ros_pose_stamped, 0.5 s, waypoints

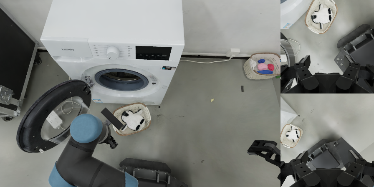R 325 -246 912, 0 -1 -100, -66 -75 1, 85. L 395 251 676, 0 1 -100, -65 -76 -1, 72. Camera 347 101 1374, 34 2 -94, 5 -100 0
right_pose: {position: {x: 0.3253, y: -0.2458, z: 0.9121}, orientation: {x: 0.937, y: -0.350, z: 0.004, w: 0.005}}
right_gripper: {position: 0.0849}
left_pose: {position: {x: 0.3951, y: 0.2508, z: 0.6757}, orientation: {x: -0.939, y: 0.344, z: 0.000, w: 0.007}}
left_gripper: {position: 0.0717}

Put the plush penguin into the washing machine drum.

left_pose: {position: {x: 0.4332, y: 0.2499, z: 0.5194}, orientation: {x: -0.937, y: 0.349, z: 0.007, w: 0.009}}
left_gripper: {position: 0.0625}
